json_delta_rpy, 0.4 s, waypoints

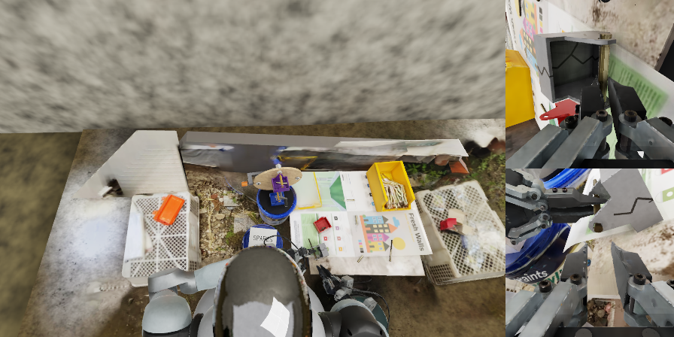R 193 -262 33, 81 46 -35, 20 -79 -57, 19. L 259 -244 28, 21 -79 -57, -14 55 -82, 7. Camera 59 8 1267, 44 1 -90, -1 -100 -2

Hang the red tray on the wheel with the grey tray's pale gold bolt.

{"right": {"position": {"x": 24.1, "y": 6.0, "z": -0.1}, "rotation": {"roll": -2.0, "pitch": -0.9, "yaw": -0.3}, "grip": 0.22}, "left": {"position": {"x": -0.2, "y": -0.2, "z": 0.0}, "rotation": {"roll": -0.1, "pitch": 0.0, "yaw": 0.1}, "grip": 0.00}}
